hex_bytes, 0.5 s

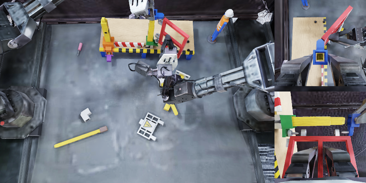R 108 614 398, -2 -1 100, 1 -100 -1, 9. L 51 529 437, 50 87 -2, -5 0 -100, 27. Camera 787, 0 95 31, 100 0 0

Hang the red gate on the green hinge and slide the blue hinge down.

7F67F4806800800800FFF800800800800800800FFF
